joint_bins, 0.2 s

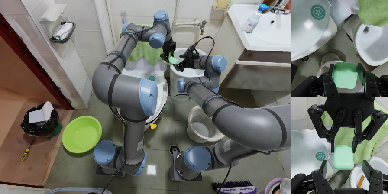R joints -79 -88 -123 -6 113 -41, 571 -145 709, 64 53 -56, 76 -57 32, 70. L joints -101 -109 -76 -78 74 294, 609 -103 693, 7 -29 -95, 79 -57 24, 48. Camera -179 28 1376, 56 2 -83, 6 -100 2

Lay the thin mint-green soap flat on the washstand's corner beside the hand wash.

130 123 129 132 126 129 204 128 128 128 128 128 128 24
